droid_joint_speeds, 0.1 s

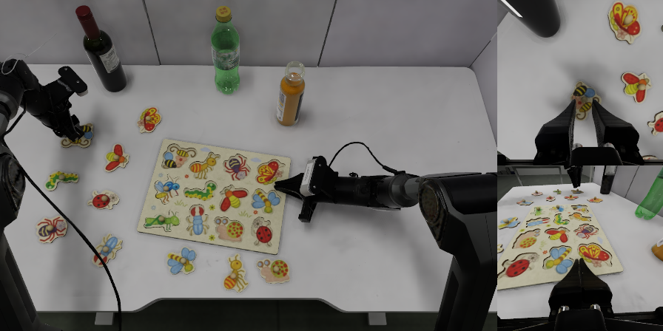R joints 8 130 -53 -78 -54 20, 360 -77 17, 23 85 -46, 96 -26 0, 0. L joints 12 135 -110 -11 63 66, 486 391 35, 12 -14 -98, -72 -69 1, 27. Camera 9 -3 847, 44 0 -90, 1 -100 1

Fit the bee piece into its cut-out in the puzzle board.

[0.00, 0.01, 0.00, 0.00, 0.00, -0.01, 1.00, 0.00, -0.01, 0.02, 0.00, -0.01, 0.00, 0.72]
